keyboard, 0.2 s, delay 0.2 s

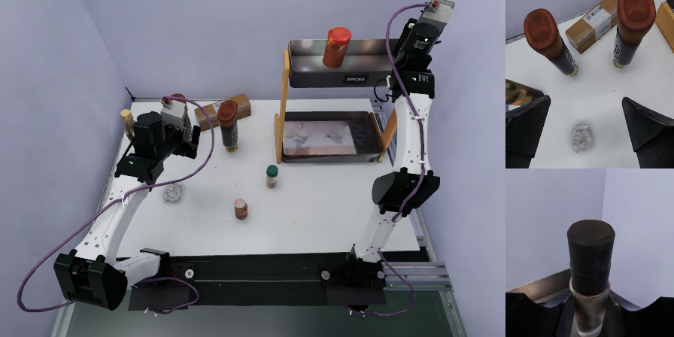R 461 494 713, 48 1 88, 88 -2 -48, 32. L -214 685 524, 21 40 89, 95 13 -29, 95. Camera 949, 0 86 51, 100 0 0

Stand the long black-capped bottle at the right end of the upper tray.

R> f7 x32
